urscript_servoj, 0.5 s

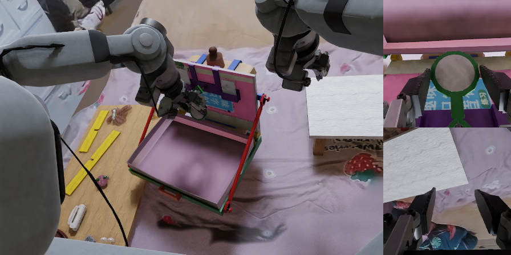R joints -101 -52 70 98 -2 17 -61, 582 -260 359, 48 -17 -86, 34 94 0, 48. L joints 124 65 -90 -93 18 -38 48, 559 36 266, 33 -14 -93, 33 94 -2, 55. Camera 1 -193 860, 61 29 -74, 19 -96 -22
servoj([-1.7626, -0.9102, 1.2211, 1.7170, -0.0325, 0.3037, -1.0601]) # right
rq_move(134) # right
servoj([2.1653, 1.1333, -1.5718, -1.6212, 0.3121, -0.6560, 0.8293]) # left
rq_move(115) # left

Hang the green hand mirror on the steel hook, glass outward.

rq_move(132) # right
servoj([2.1639, 1.1810, -1.5404, -1.5659, 0.3235, -0.6615, 0.7989]) # left
rq_move(219) # left
